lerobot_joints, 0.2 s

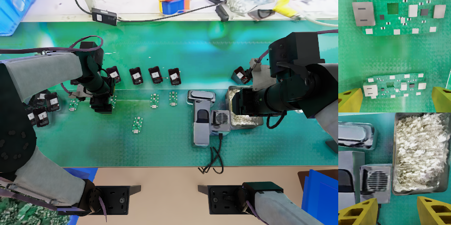R joints 1 68 58 -61 0 1, 251 -225 154, 32 0 -95, 0 -100 0, 41. L joints 0 107 66 -44 0 -90, 345 227 20, 10 0 -100, 100 -1 10, 71. Camera 57 -3 561, 40 0 -92, 0 -100 0
{"right_j1.pos": 1.3, "right_j2.pos": 68.1, "right_j3.pos": 57.9, "right_j4.pos": -60.7, "right_j5.pos": 0.4, "right_j6.pos": 1.2, "right_grip.pos": 44, "left_j1.pos": -0.2, "left_j2.pos": 107.0, "left_j3.pos": 66.1, "left_j4.pos": -43.6, "left_j5.pos": 0.4, "left_j6.pos": -90.0, "left_grip.pos": 75}

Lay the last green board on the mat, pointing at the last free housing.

{"right_j1.pos": 1.3, "right_j2.pos": 68.1, "right_j3.pos": 57.9, "right_j4.pos": -60.7, "right_j5.pos": 0.4, "right_j6.pos": 1.2, "right_grip.pos": 43, "left_j1.pos": -0.3, "left_j2.pos": 102.7, "left_j3.pos": 66.9, "left_j4.pos": -49.1, "left_j5.pos": 0.4, "left_j6.pos": -90.0, "left_grip.pos": 74}
